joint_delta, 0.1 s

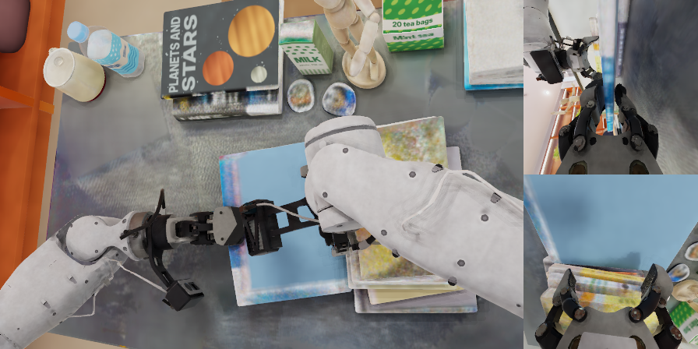R joints -23 -58 5 -94 -36 -41 59, 343 -22 66, -10 34 -94, 96 28 0, 120. L joints 69 -45 -38 -75 140 32 52, 315 115 70, 13 -98 -15, -4 15 -99, 15. Camera 300 -203 754, 13 38 -91, 6 -92 -38

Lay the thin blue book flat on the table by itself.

L500509492508487514512485
